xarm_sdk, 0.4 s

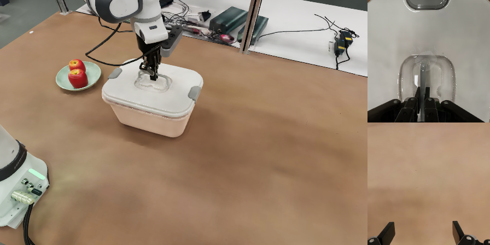R 586 -546 484, 6 0 -100, 1 -100 0, 87. L 422 240 194, -1 -2 -100, -100 -3 1, 8. Camera -137 -78 728, 59 22 -78, 36 -93 1
right.set_servo_cartesian([585.5, -546.2, 483.5, 179.8, -3.2, 0.7])
right.set_gripper_position(845)
left.set_servo_cartesian([422.2, 240.4, 194.2, 179.4, -0.9, -88.5])
left.set_gripper_position(80)

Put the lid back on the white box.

left.set_servo_cartesian([419.5, 245.3, 191.2, 180.1, -0.1, -88.6])
left.set_gripper_position(401)
